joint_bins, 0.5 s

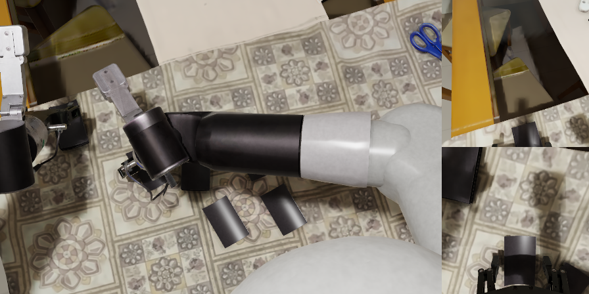R joints 71 1 -92 -67 137 33 -66, 444 111 31, 24 11 -96, 31 -95 -3, 63. L joints -74 55 91 -94 -110 33 36, 541 250 99, 56 -8 -82, -14 -99 0, 69. Camera 110 61 1080, 30 -7 -95, -23 -97 0

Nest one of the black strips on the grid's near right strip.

118 125 135 138 114 134 133 131 128 128 128 128 128 128 128 253
